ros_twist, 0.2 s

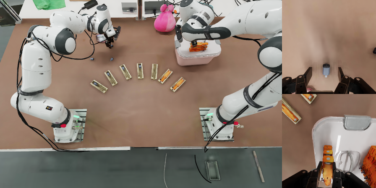R 479 -368 230, 3 -42 -90, 100 7 0, 24. L 656 263 22, 0 0 -100, -96 26 0, 62. Camera -233 21 1052, 38 -1 -93, -2 -100 0

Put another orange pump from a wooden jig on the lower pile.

right_twist: {linear: {x: 0.001, y: -0.002, z: 0.001}, angular: {x: 0.00, y: 0.00, z: 0.00}}
right_gripper: {position: 0.000}
left_twist: {linear: {x: -0.001, y: 0.000, z: 0.000}, angular: {x: 0.00, y: 0.00, z: 0.00}}
left_gripper: {position: 0.062}
